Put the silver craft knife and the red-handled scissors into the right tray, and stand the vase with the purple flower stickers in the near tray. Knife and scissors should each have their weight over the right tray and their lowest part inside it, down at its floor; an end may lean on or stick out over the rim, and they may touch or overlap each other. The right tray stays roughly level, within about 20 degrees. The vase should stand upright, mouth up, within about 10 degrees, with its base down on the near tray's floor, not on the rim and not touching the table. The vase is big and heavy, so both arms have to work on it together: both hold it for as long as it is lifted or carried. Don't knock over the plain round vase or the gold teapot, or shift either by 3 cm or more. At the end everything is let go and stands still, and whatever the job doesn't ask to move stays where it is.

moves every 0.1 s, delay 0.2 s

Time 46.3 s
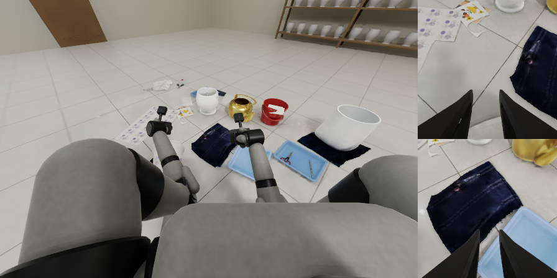C546 R535628386486566574598500518024e553604271 L442628401514565574598499482033e481594289

B496519515
B496519515
B497519514
B497519514
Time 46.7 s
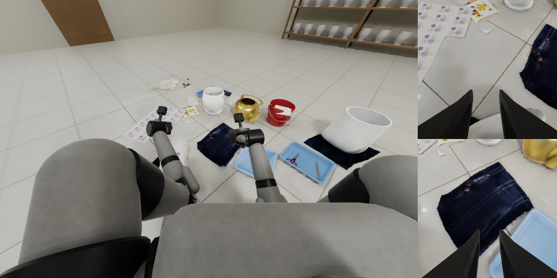C546 R535628386486566574598500518024e553604271 L442628401514565574598499482033e481594289

B497519514
B496519515
B496519515
B496519515
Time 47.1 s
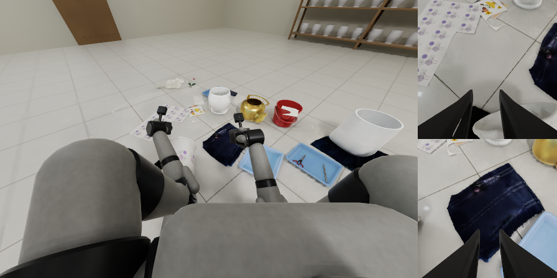C546 R535628386486566574598500518024e553604271 L442628401514565574598499482033e481594289

B496519514
B496518514
B496518514
B497514510
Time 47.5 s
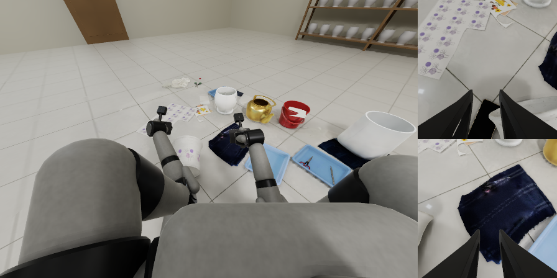C546 R535628386486566574598500518024e553604271 L442628401514565574598499482033e481594289

B499509506
hold
hold
hold
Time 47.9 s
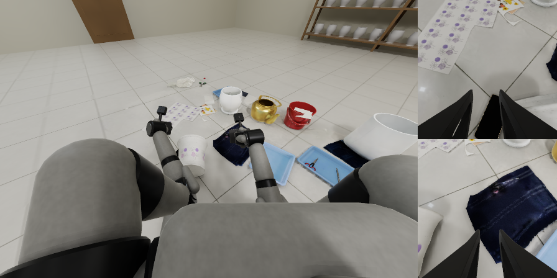C546 R535628386486566574598500518024e553604271 L442628401514565574598499482033e481594289

hold
R489511501498498504476 L501509495498502496467
R478522502497495508476 L503517490496505492467
R471528502495493510488 L502521487495506490481
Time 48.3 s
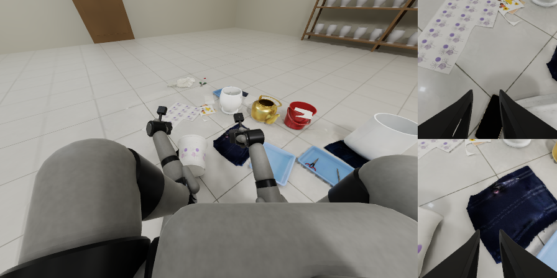C546 R535628386486566574598501518018e553604271 L442628401515565574598499482026e480594289

R474527502495493510500 L498521486495505491500
R473525503496493511500 L500520486496505491500
R473523504496494510500 L501519487496505491500
R473524503495494510500 L501519487496505490500
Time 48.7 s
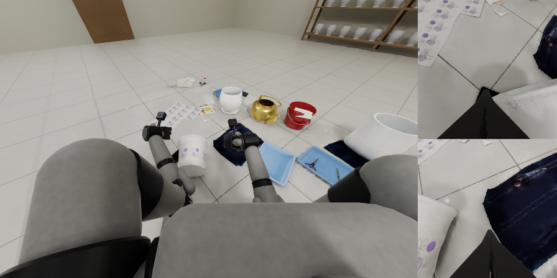C546 R524639386471568568595514526000e551604272 L444636396529567569595485475000e477594288

R471522504496493511500 L501519488496506490500
R475520504497494510500 L500515491497506492500
R483512503498496506500 L498506496498504496500
R486509503498497505500 L498503497499503496500
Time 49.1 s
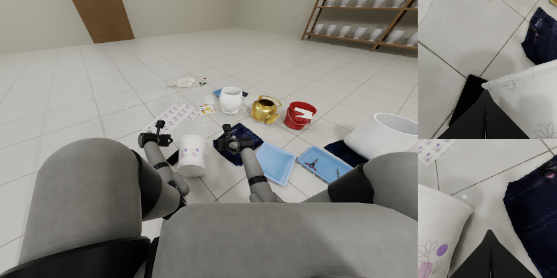C546 R514650387457567560590529533000e549602276 L445645390544566561590469469000e473595287

R485508504498496506500 L500504497499502495500
R486509502498496505500 L499506496499502496500
R488507502499497504500 L499505497499502497500
R490505502499498504500 L498502499500502497500
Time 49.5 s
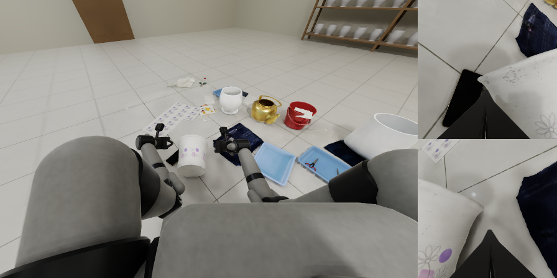C546 R509655387449566555586536536000e548600280 L446649387550565557587462467000e470594288

R491504502499498504500 L498500500500502498500
R492503502499498503500 L498500500500501498500
R492503502499499503500 L499500500500501498500
R492503502500499503500 L499501499500502498500
